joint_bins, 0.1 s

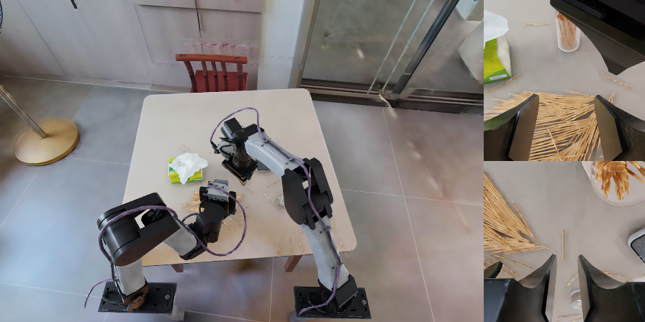R joints 34 133 114 -61 -4 -18, 382 -22 48, 11 15 -98, 79 -61 0, 24. L joints -52 107 25 68 -43 -9, 322 54 61, 97 -13 -18, -14 -99 -2, 62. Camera -101 -18 869, 57 1 -82, 2 -100 1

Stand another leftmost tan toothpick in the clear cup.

128 128 128 128 128 128 73 128 128 128 128 128 128 181
